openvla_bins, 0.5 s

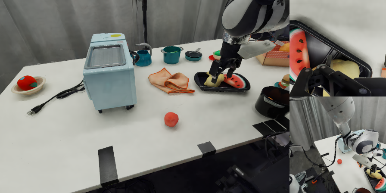R 335 -72 625, 5 78 62, -90 31 -32, 88. Camera 442, -4 -77 -63

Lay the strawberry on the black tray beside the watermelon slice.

80 148 101 129 126 126 255
